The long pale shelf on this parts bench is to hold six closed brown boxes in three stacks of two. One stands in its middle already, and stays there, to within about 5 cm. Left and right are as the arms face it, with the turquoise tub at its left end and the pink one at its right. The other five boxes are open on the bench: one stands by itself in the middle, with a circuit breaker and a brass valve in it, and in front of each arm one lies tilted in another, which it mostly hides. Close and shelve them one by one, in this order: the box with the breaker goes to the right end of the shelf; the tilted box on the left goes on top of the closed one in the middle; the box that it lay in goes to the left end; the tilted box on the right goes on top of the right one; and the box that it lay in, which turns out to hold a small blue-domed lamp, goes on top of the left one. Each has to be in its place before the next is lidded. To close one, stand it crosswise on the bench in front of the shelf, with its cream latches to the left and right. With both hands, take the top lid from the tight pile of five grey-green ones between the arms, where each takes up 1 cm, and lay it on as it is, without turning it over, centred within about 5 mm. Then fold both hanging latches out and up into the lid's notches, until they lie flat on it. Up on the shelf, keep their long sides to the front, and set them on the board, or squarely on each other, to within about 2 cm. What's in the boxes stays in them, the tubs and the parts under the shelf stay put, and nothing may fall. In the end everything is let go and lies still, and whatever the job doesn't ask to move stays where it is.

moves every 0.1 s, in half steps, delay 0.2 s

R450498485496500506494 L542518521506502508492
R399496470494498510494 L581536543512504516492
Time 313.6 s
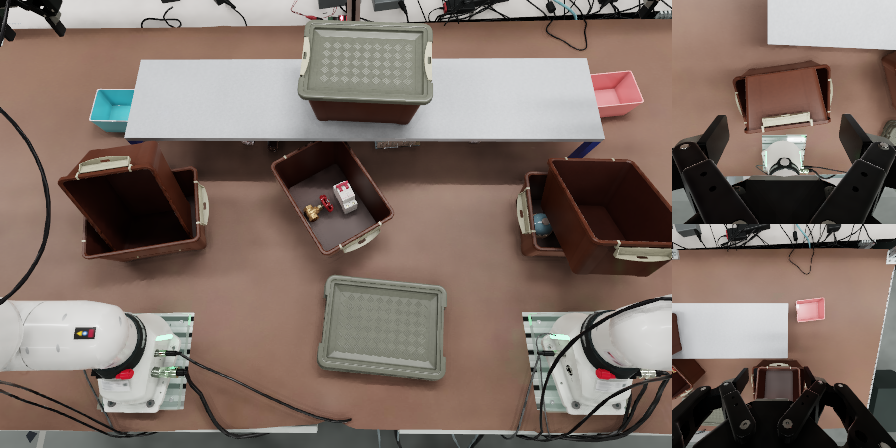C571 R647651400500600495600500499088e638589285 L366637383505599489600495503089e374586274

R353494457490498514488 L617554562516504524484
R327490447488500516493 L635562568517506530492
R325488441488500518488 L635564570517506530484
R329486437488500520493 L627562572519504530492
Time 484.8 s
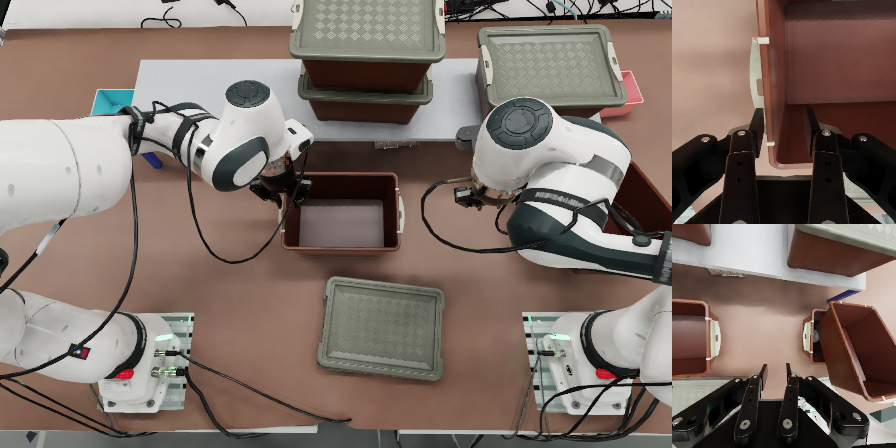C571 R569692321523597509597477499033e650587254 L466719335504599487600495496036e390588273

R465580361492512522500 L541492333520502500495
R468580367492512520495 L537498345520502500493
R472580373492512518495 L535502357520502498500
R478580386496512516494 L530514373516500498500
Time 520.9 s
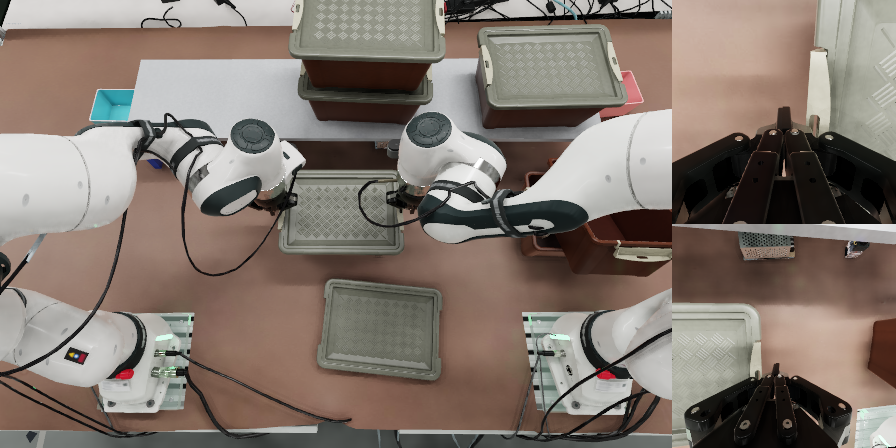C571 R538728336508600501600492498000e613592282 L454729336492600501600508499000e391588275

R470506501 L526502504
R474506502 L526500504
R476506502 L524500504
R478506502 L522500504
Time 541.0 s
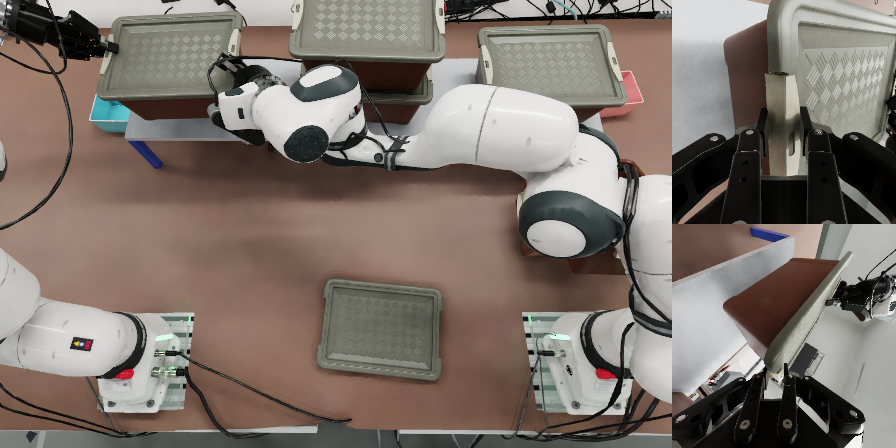C571 R438671400451538578439421500026e578634307 L373675411574567508567426497027e370596301

R486552510 L492530504490504500490
R486554510 L492532504490504500490
R486556510 L492532502490504500490
R486554504 L492530498490504500490
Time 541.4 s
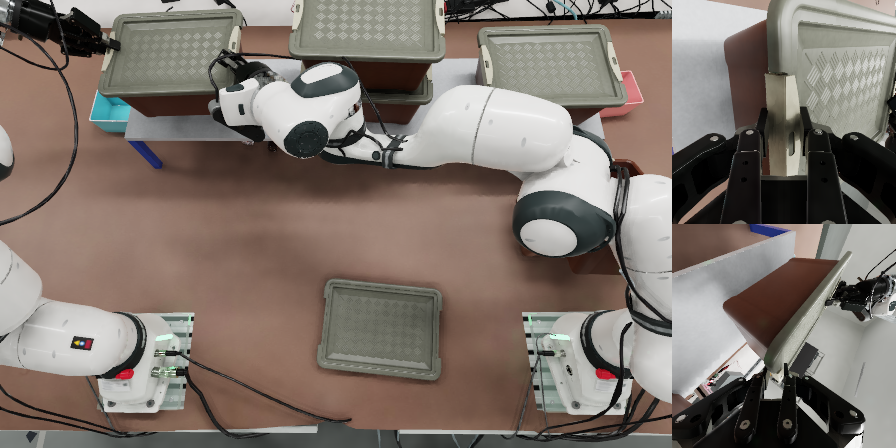C571 R438672403451538578439421500026e577637308 L373676414574567508567426497027e370598304

R486552498 L492528494490504500490
R486548494 L492526488490504500490
R486546492 L494524486490504498490
R488544490 L494520486492504498490
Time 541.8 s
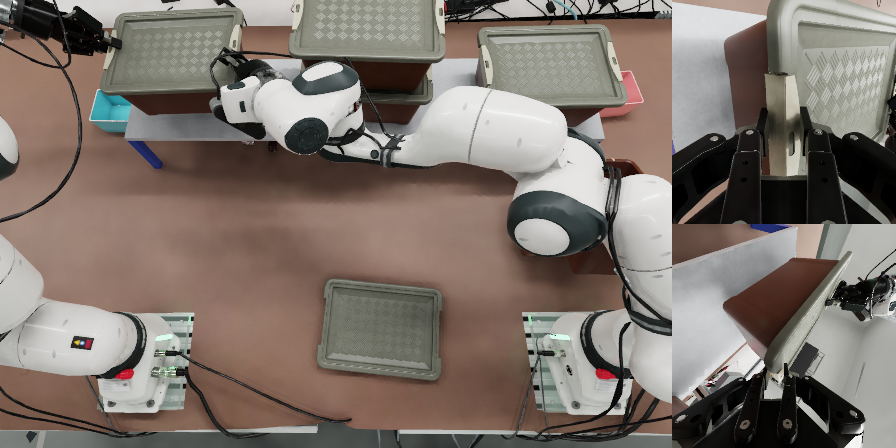C571 R438673405450538578439421500026e577640309 L372677415574567507568426497027e370599306

R488546490 L496514490494504500490
R490542492 L496506492
R490534492 L498498494
R492518494 L500494494
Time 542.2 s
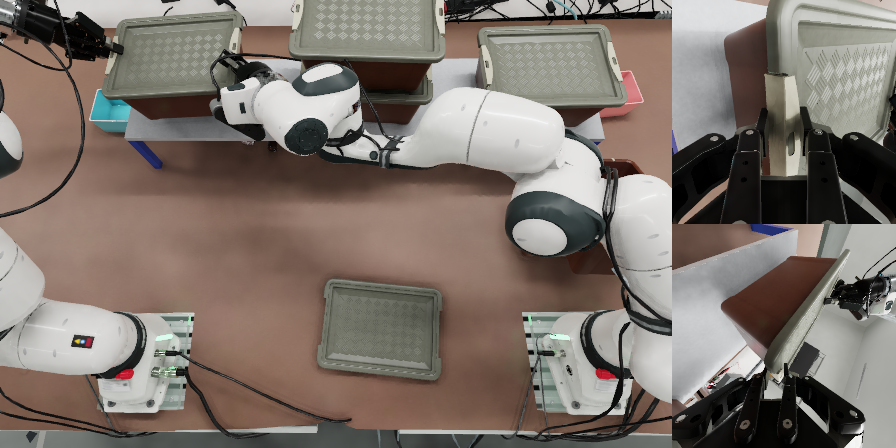C571 R438676405450539578439421501026e576641309 L372681414575567504567425499027e370601308

R494506494 L502494494
R496496494 L504494494
R500494496 L508496496
R500496496 L508496496
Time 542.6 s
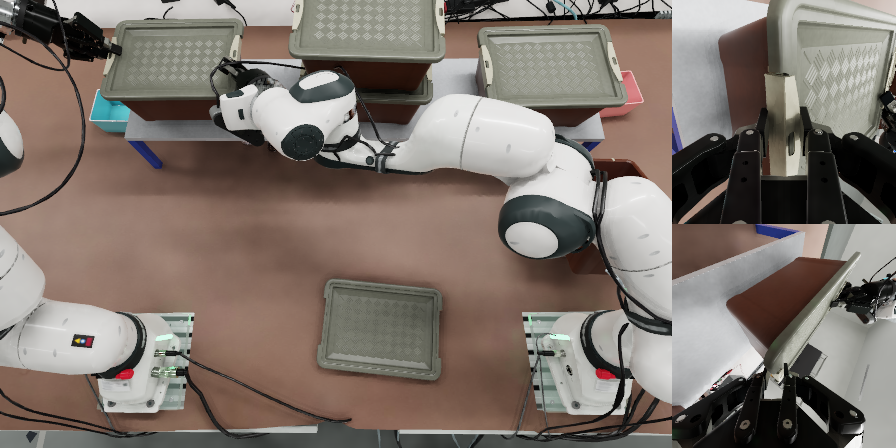C571 R437680404451540578438421501026e575644309 L371681414574567504567426499027e370601308

R500496498 L508498494
R500498498 L508498494
L508498494
L508498494
L508498494
L508498496
L508498496
L508498496
L508498496
R500504498 L508504496
R500512498 L508512496
R500518498 L508518496
R500524498 L508524496
R500530498 L508530496
R500534498 L508534496
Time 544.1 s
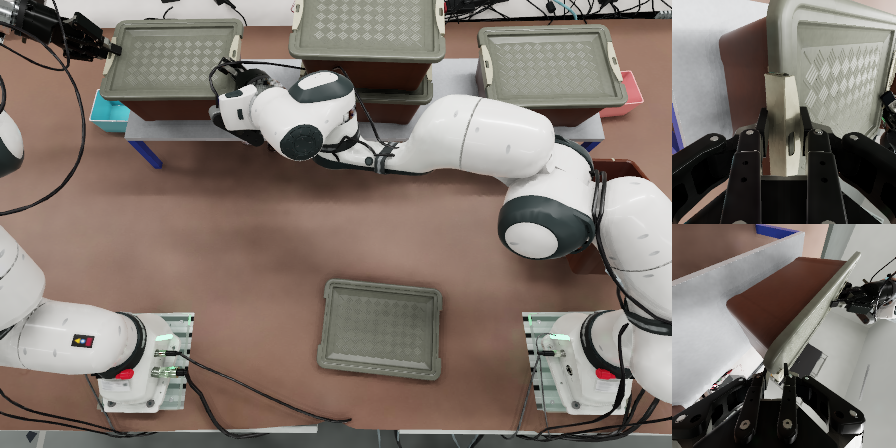C571 R436680404451540578438421502026e575644308 L371681414574567503567426499027e370601308

R500534498 L508536498
R500534500 L508534500
R500526500 L508524500
R500516500 L508516502
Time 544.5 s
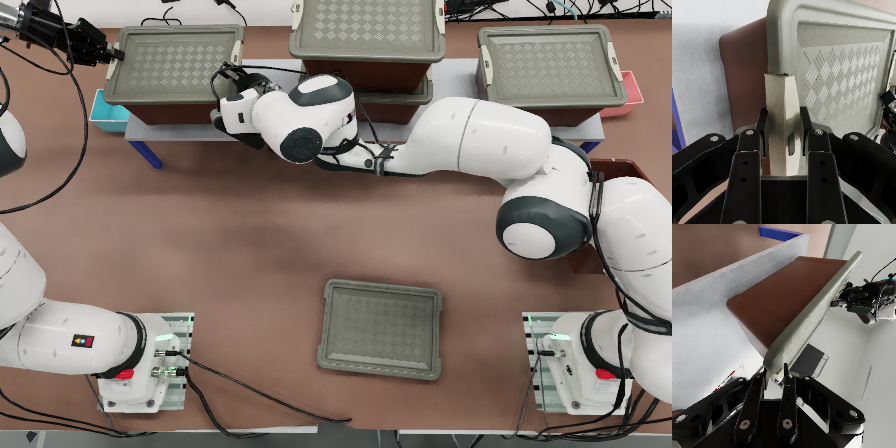C571 R436683404452541577438422503026e575645309 L371685414574568502568426500027e370602309

R500512500 L508512502504500502490
R500510500 L508514502504500508490
R500510500 L508514502504500512490
R500510500 L508514502504500518490
R500510500 L510514502506500520490
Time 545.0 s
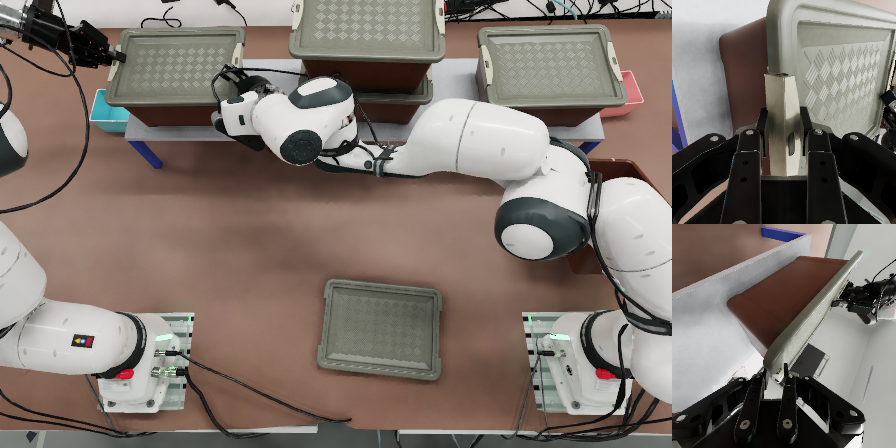C571 R436685404452541577438422503026e574646308 L371686413573568502568427500027e370602309

R500510500 L508514500506498520490
R500510500504498500530 L508514498504498514529
R500508498502498500530 L508512496502496508529
R498506496500498500530 L508512496502496504529
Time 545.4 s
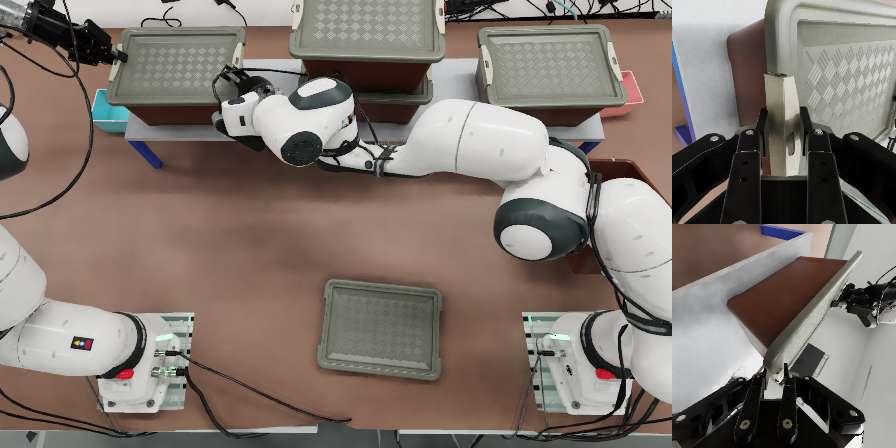C571 R437685404452540578438422502026e574646308 L371686414567574502574433498027e372601308

R500506498502498500522 L502512498502494504521
R504502502502500500509 L486514502502492504509
R506502504 L476512504502492504500
R506502504 L478508504502492504500
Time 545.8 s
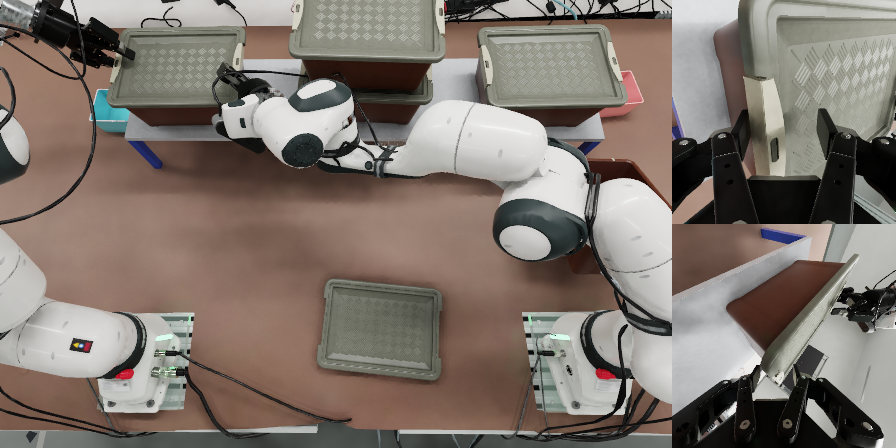C571 R436686403451540577438421502056e574646308 L375686413566575501575434496056e373600307

L484504504
L492500504
hold
hold
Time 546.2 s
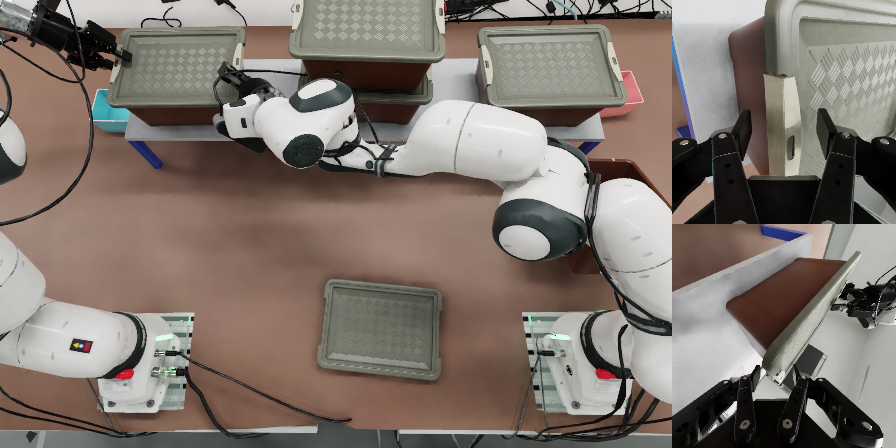C571 R436686404451539578438421501056e574646308 L372688413565576504576435498056e373599306

hold
hold
hold
R506496486 L490490502
R511490472 L480480500
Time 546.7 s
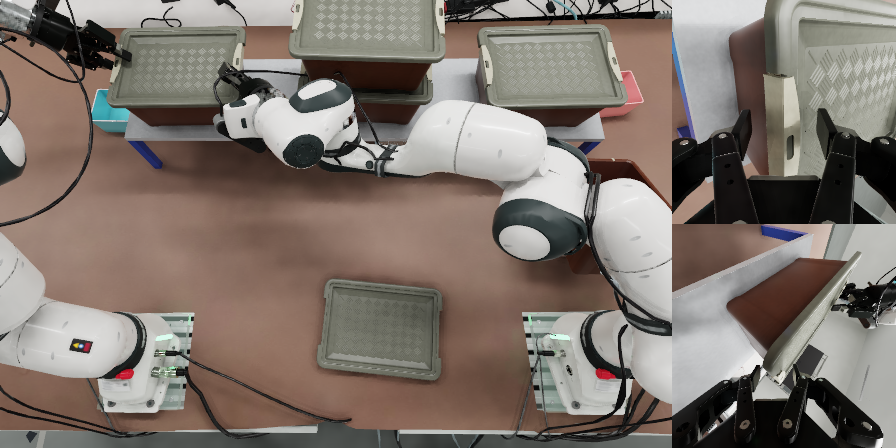C571 R436686404451540578438421501056e574646308 L372687414565576504576435499056e373599305

R513486448 L464460499
R513480426 L454442499
R516472394 L440424497
R518468372 L430412495
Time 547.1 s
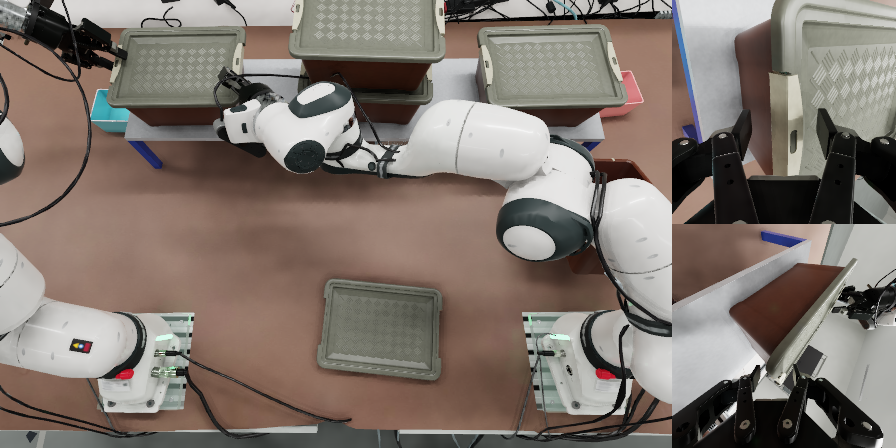C571 R436686400450539577439421501056e575642307 L369685414564576505577436499056e372599305

R522474402500504496500 L446434497
R525480442502504494500 L468460497
R526490480502504496500 L490486500
R522498502 L502498500496504498500
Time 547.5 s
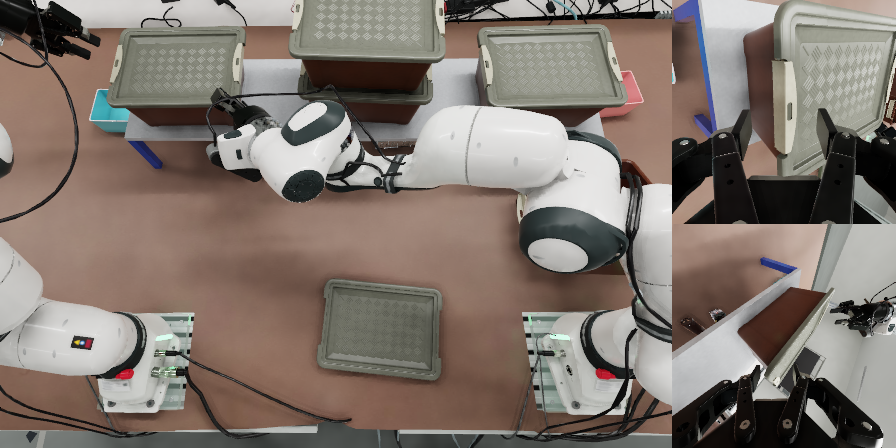C571 R435682383449539577439421501056e577630301 L359674413564576506577436499056e369598304

R516500506 L502500500496504498500
R510498502 L502500502496504498500
R506494500 L500502504
R504492498 L498504506
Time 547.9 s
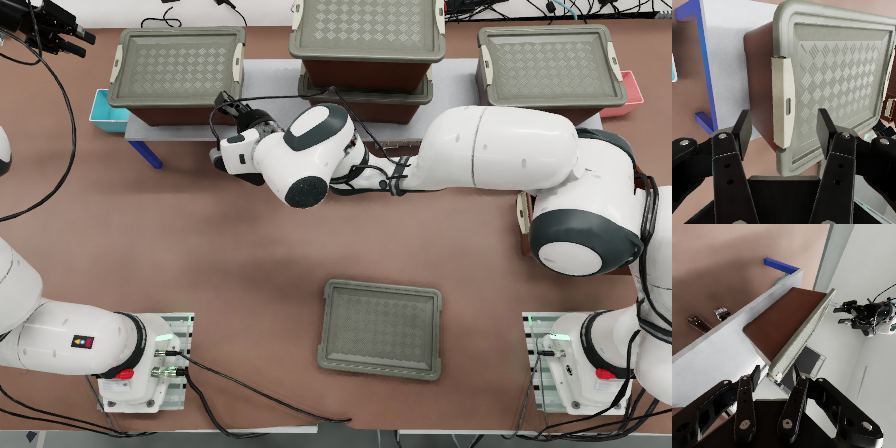C571 R438683383450540577438421501056e578627300 L360673412565576505576435499056e369598304

R502494498 L496504506
R500496498 L496504504
hold
hold
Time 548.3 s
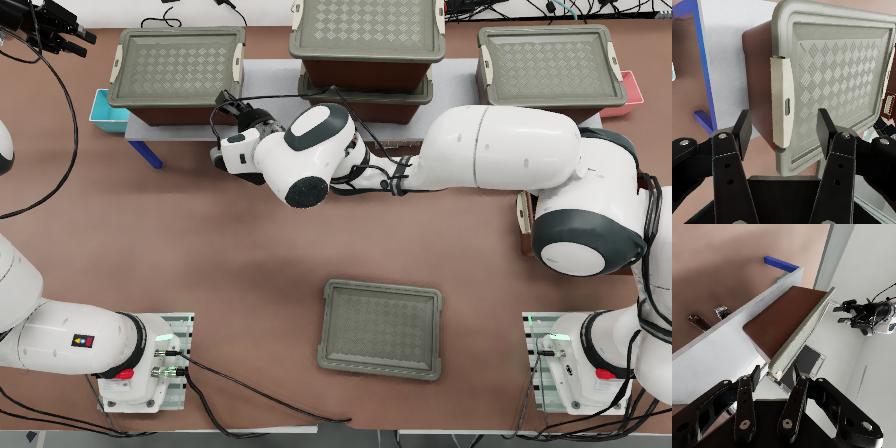C571 R438682383451539578438421501056e578626300 L360673413565576503576435499056e369599306

hold
L502496500
hold
R543488471494504506500 L540488485492504522500
R587476444488510510500 L577480471483506544500
R627462420484512514493 L615466464477508564492
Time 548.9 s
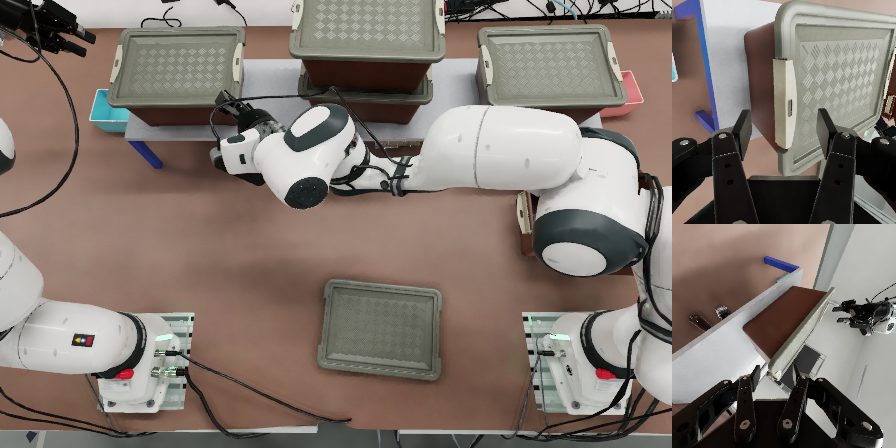C571 R438682383451539578439421501056e579625299 L359674413564577503577436499056e369599306

R660448407482514514493 L639454463477510572492
R678444401482516516489 L639454461479510572488
R686448401482516516500 L627460460479510572500
R688456407478522516493 L615468460477508570492
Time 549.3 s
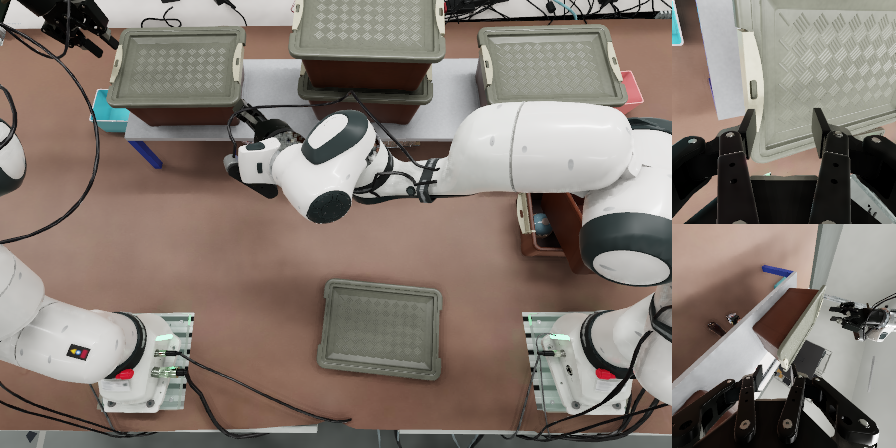C571 R450677372452542577446417511049e588611293 L375670407537592487593463502049e377596301

R684462413474526518500 L611470460473508572500
R681468427468536521495 L572482479481506550500
R679470437464544523500 L536496501489504530500
R677470449460552525500 L502508512496502514500
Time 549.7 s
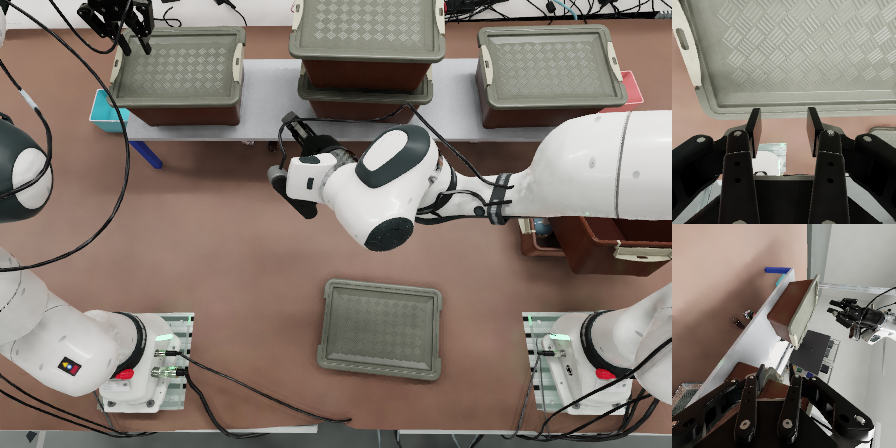C571 R475670359456545578456414525042e606594280 L395663399501596473600498500040e386596299

R677470457457558527500 L482508510498500506500
R675468467455566531500 L482502506
R673470473453572533500 L488496502
R670470479451574535500 L496496500
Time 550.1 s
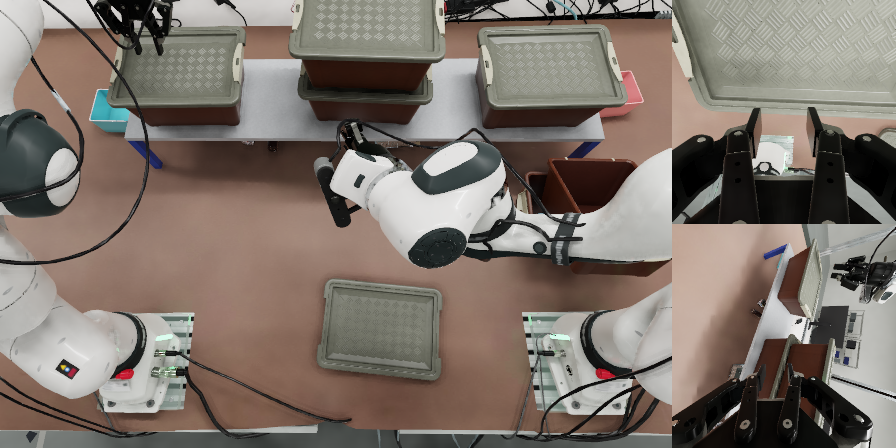C571 R501668351471557577476418551040e623587266 L398664400493595470600507499040e391599303

R664470479449574537500
R660470479449574537500
R656470475447574539500 L502504500
R651470471447574539500
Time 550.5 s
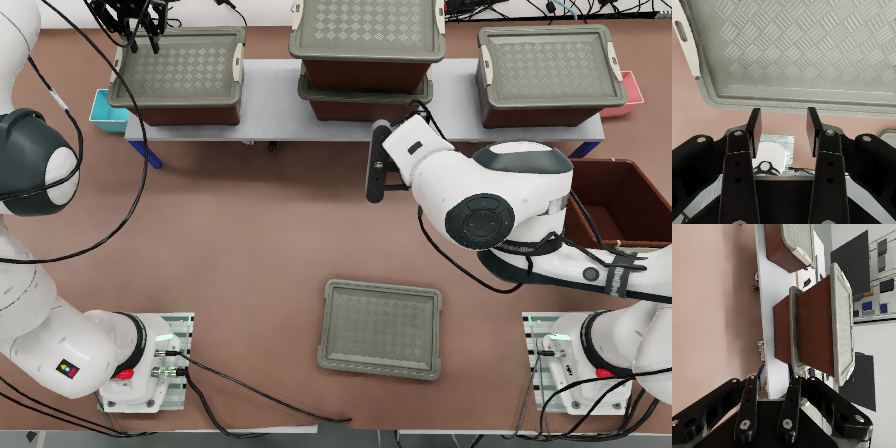C571 R532666349495574567518434573040e639586253 L397663400493595470600508500040e391599303

R645468467449572541500e585520444
R641468467449572541500e577524445
R637468468451572541500
R633468470455576537500
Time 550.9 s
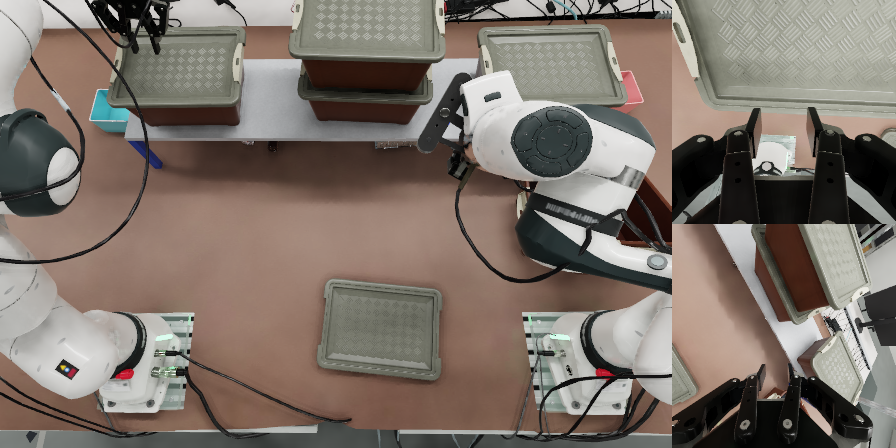C571 R555664346505587549552456573040e650588246 L397663400492595470600508498040e391600303

R625470472459578535500
R613472470463580531500
R603474468465582529500
R593474468470584523500
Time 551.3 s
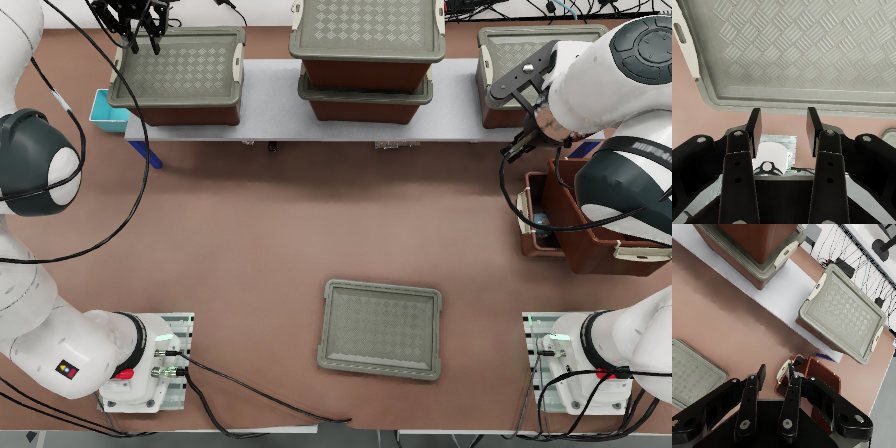C571 R580662341509596526584479551040e658591239 L397663400492595470600508498040e391600303

R585474468474586520500
R575472467476586514500
R569470467478588510500
R565468469480590508500
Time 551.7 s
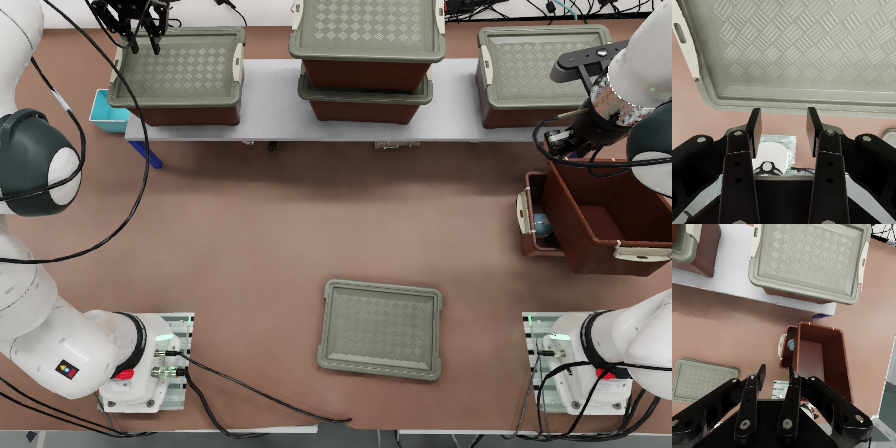C571 R599663335512599506599488510040e659593233 L397663400492595470600508498040e391600303

R563468471480590506500
R563468471482590506500
R562470473482590508500
R562470475482592508500
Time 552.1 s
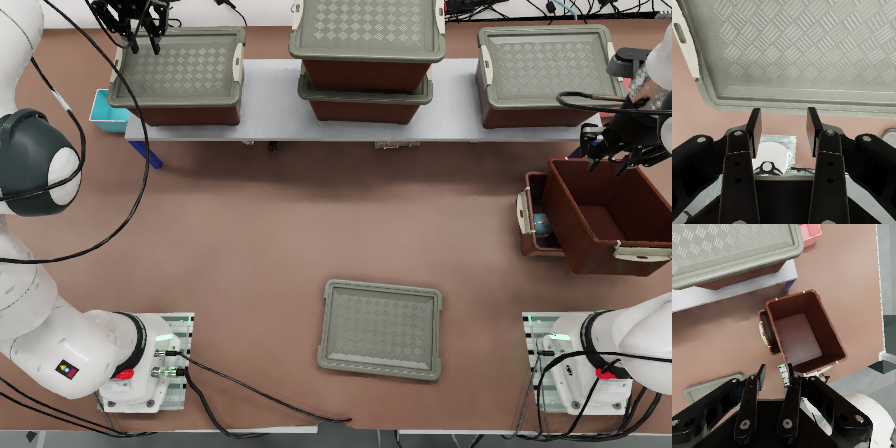C571 R614663328515598489591482464040e655594229 L397663400492595470600508498040e391600303

R562470475484592508500e454496489
R562470477484592506500e452496493
R562470479484592506500
R558474481486588506500
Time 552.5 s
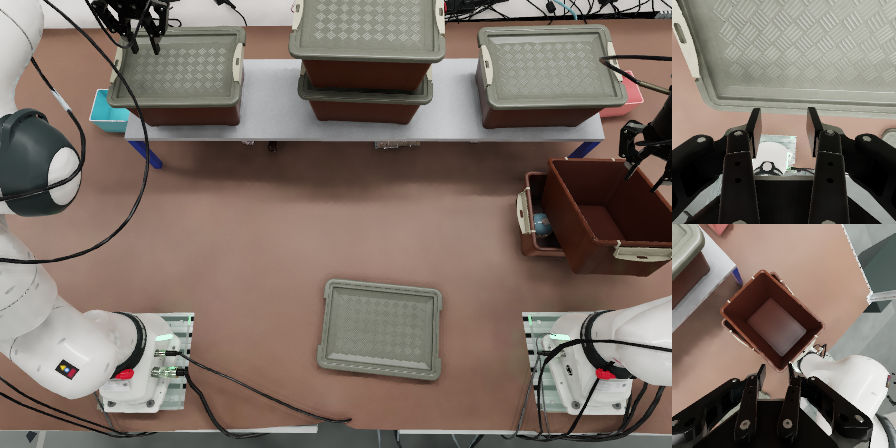C571 R630662320510595470558471424040e649594226 L397663400492595470600508498040e391600303

R554478485486586508500
R544490487490576508500
R536500489492568508500
R516520488494552508500
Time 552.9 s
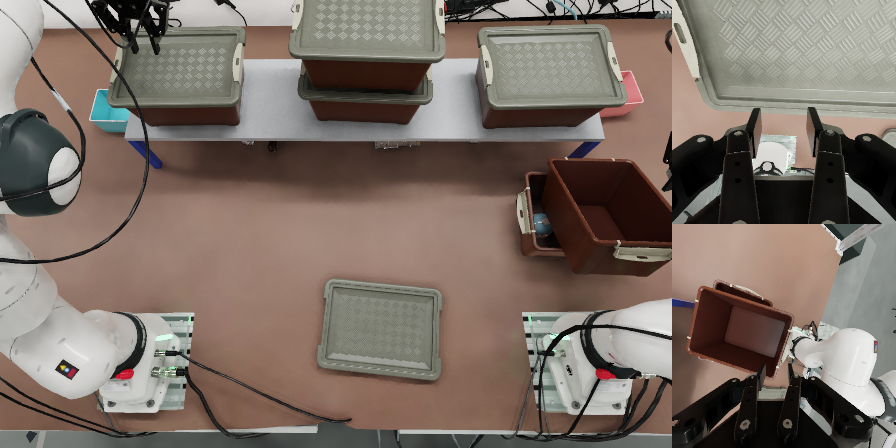C571 R641662314500592461523462410040e644594224 L397663400492595470600508498040e391600303

R502538486498540510500
R484556484502524510500
R472570485508514512500
R470550497512506512500
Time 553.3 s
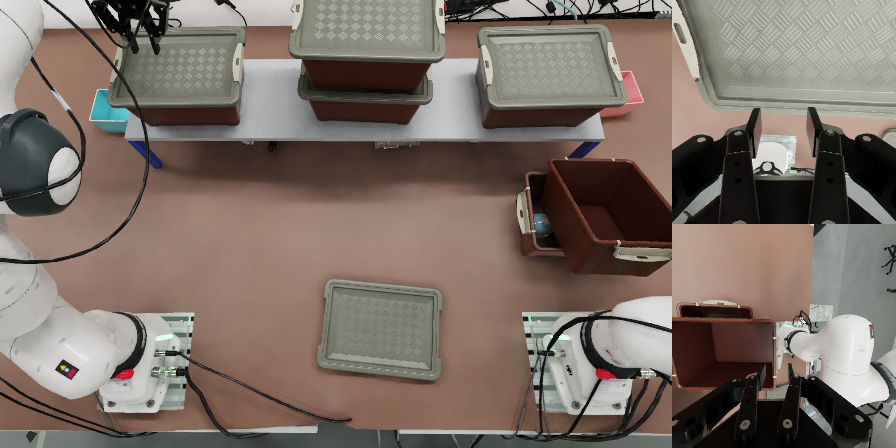C571 R648667308491589455497455411040e640594223 L397663400492595470600508498040e391600303

R472524507514504512500
R476498518516504512500
R480486526516504512500
R481482530516504512500
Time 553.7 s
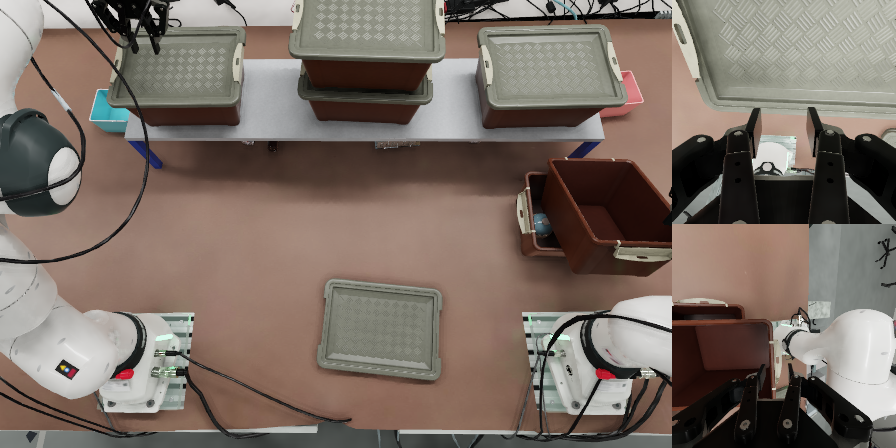C571 R647676304490588453495452412040e640595221 L397663400492595470600508498040e391600303

R481484530516504512500
R486484524512502510500
R492486516508500506500
R498490510
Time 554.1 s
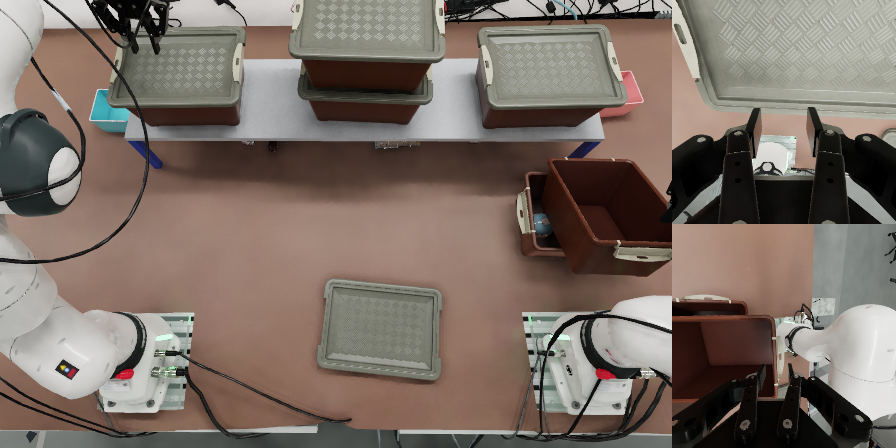C571 R645676305487589457495456410040e640596220 L397663400492595470600508498040e391600303

R500494506
R502498504
hold
hold
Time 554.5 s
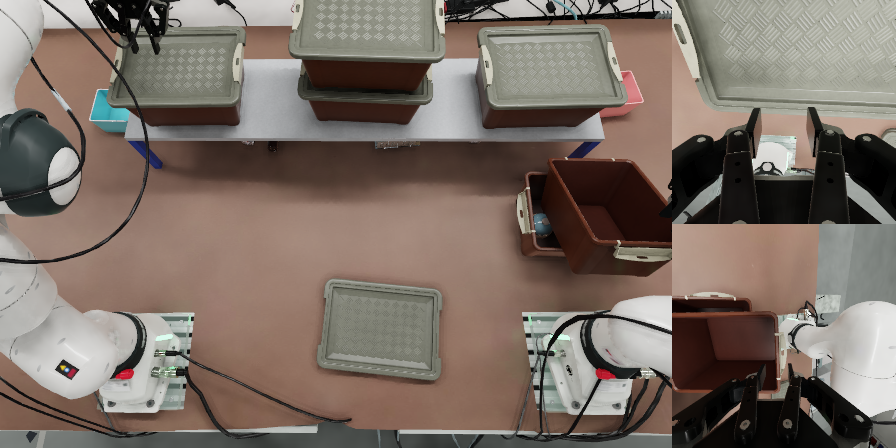C571 R644674307485590460495459409040e640597218 L397663400492595470600508498040e391600303

hold
R498522492
R494544482
R490564474
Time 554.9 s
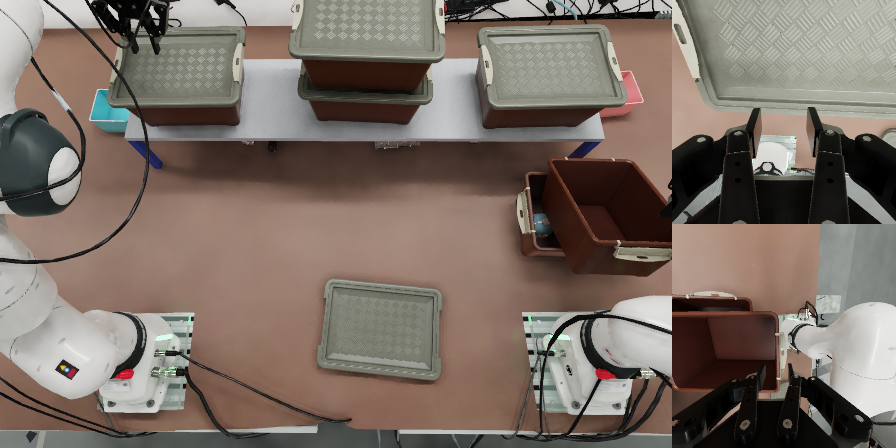C571 R644674307485590460496459409040e640597218 L397663400492595470600508498040e391600303

R489578466
R489574464
R491566464
R493550470
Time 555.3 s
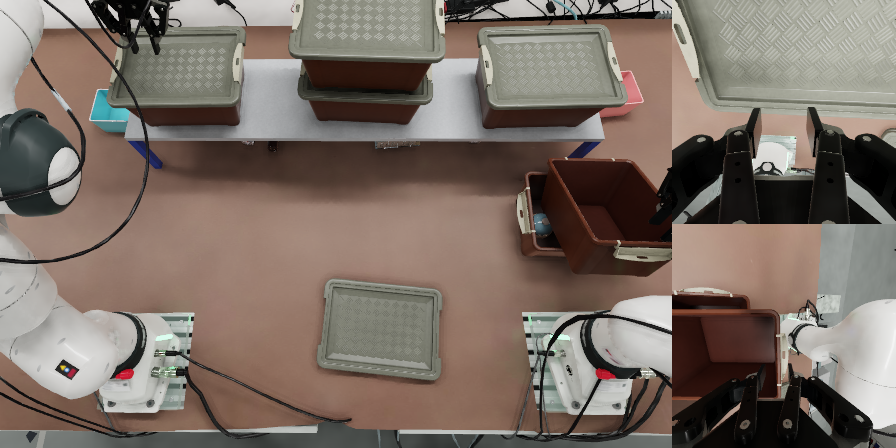C571 R643681305485590458496457410040e640597218 L397663400492595470600508498040e391600303

R496538474
R498526480
R500518484
R500514488
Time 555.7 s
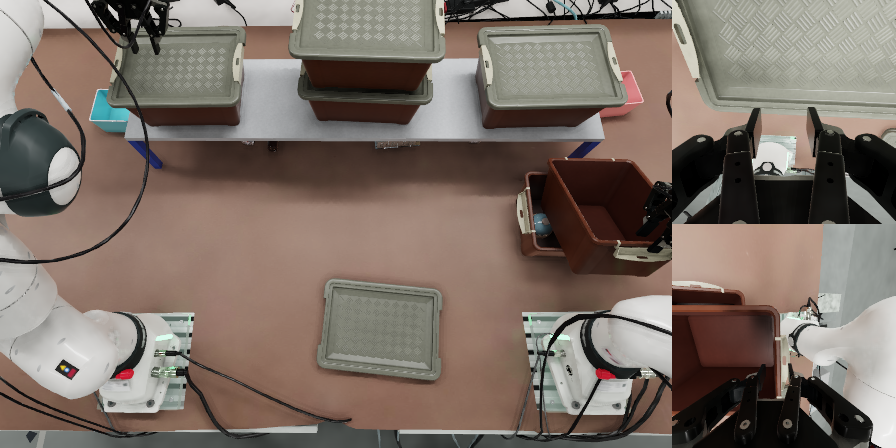C571 R641688302484589458496457410040e639598217 L397663400492595470600508498040e391600303

R502510488
R502510490
R502510490
R502510490504500498460
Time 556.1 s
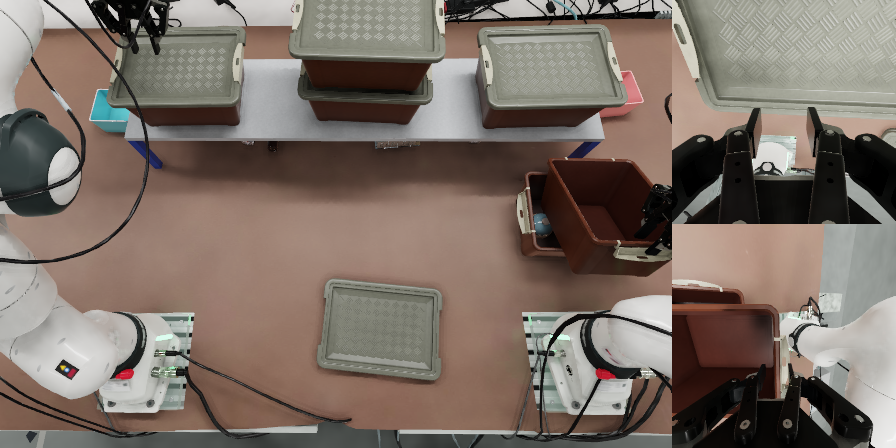C571 R641689301484589458496457410040e639599216 L397663400492595470600508498040e391600303

R502508490504500498460
R504506492502500498460
R504502496502500498477
R506500498500500498489
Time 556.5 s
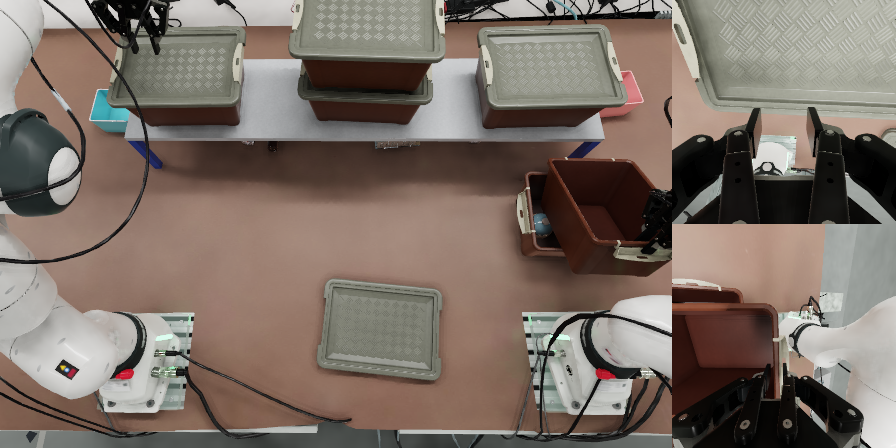C571 R641690300484590459496458409017e639600214 L397663400492595470600508498040e391600303

R506500500500500498489
R506500500498500498489
R506500500
R506500500
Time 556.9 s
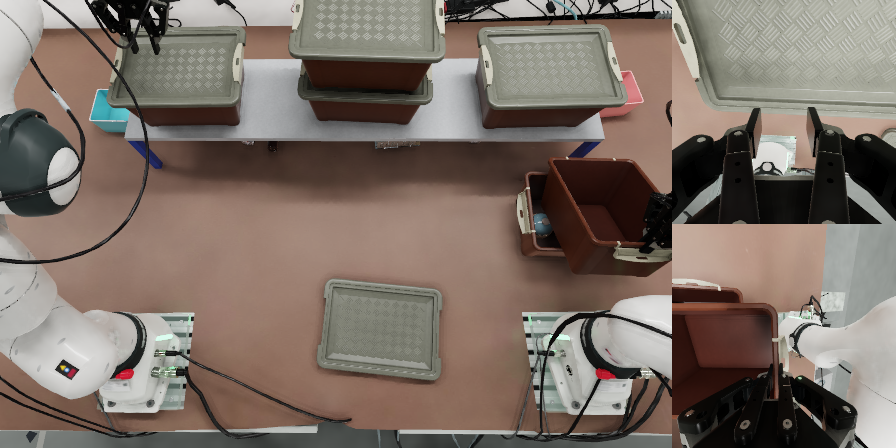C571 R641690300484590460496459409011e639601212 L397663400492595470600508498040e391600303

R506500500
R504500500
R504500500
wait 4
R500484502
R500468504
R498438502500498498490
R494408502
R482384500504490498490
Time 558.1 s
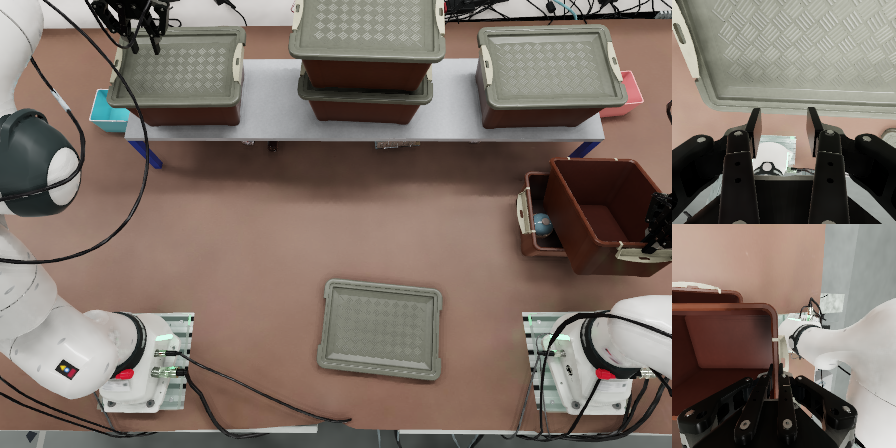C571 R642690299485590460496459409011e639601212 L397663400492595470600508498040e391600303

R468372497506482500490
R444374489508468502490
R422378483508456506490
R400386480508446512490
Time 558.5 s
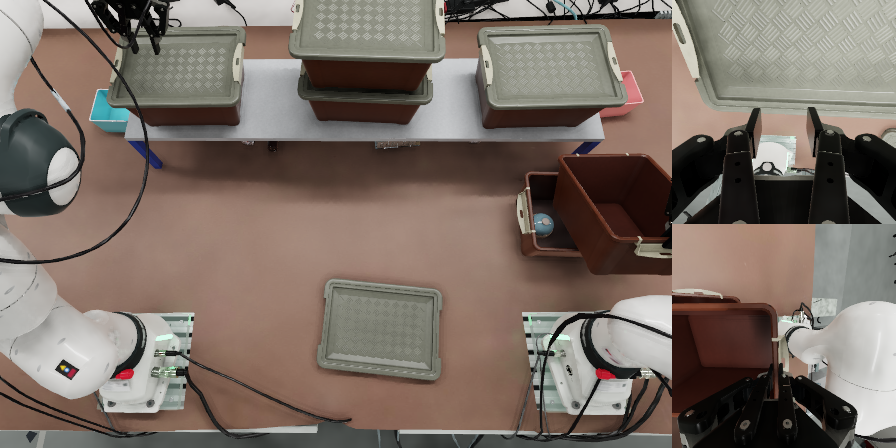C571 R643676299489590458498457410011e639601212 L397663400492595470600508498040e391600303

R390392478506440516490
R384414482508436518490
R382432486508432520490
R378468492512432522490e534502505
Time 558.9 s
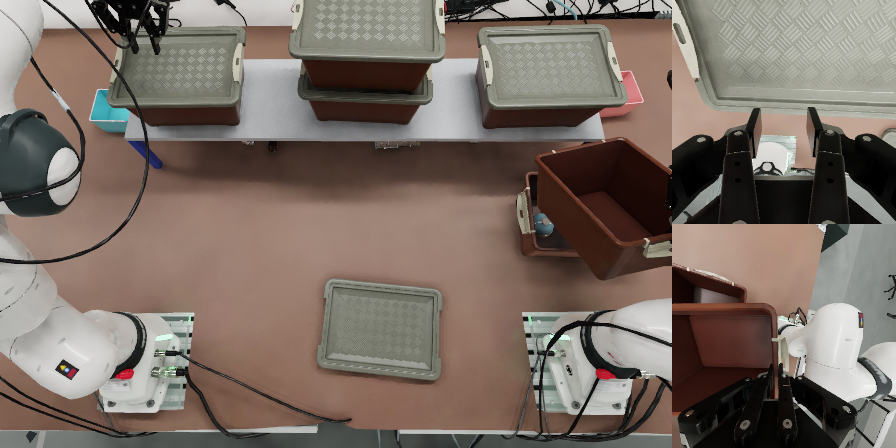C571 R632662296499590457521459411011e644602211 L397663400492595470600508498040e391600303

R376494496512430524490e534502505
R374524506515430528490
R370542512517430530490
R366558518517430530490
